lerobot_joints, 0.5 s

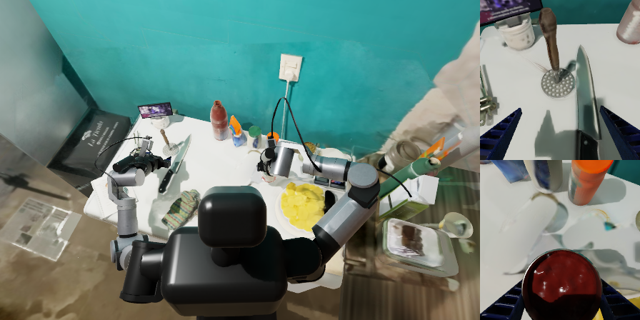R joints -99 -73 89 -117 -74 62 -22, 441 -187 125, 45 5 -89, 11 -99 0, 74. L joints -22 31 18 -103 43 72 106, 533 327 101, 77 -21 -60, -27 -96 -1, 103. Camera -122 -38 1167, 50 -1 -87, -2 -100 0
{"right_j1.pos": -98.9, "right_j2.pos": -73.3, "right_j3.pos": 88.7, "right_j4.pos": -116.7, "right_j5.pos": -74.5, "right_j6.pos": 61.7, "right_j7.pos": -22.1, "right_grip.pos": 71, "left_j1.pos": -22.0, "left_j2.pos": 30.7, "left_j3.pos": 18.0, "left_j4.pos": -102.7, "left_j5.pos": 42.7, "left_j6.pos": 71.5, "left_j7.pos": 105.8, "left_grip.pos": 100}

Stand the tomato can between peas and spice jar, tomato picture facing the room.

{"right_j1.pos": -93.4, "right_j2.pos": -80.1, "right_j3.pos": 87.6, "right_j4.pos": -100.6, "right_j5.pos": -91.0, "right_j6.pos": 50.7, "right_j7.pos": -66.8, "right_grip.pos": 33, "left_j1.pos": -22.0, "left_j2.pos": 30.7, "left_j3.pos": 18.0, "left_j4.pos": -102.7, "left_j5.pos": 42.7, "left_j6.pos": 71.5, "left_j7.pos": 105.8, "left_grip.pos": 100}
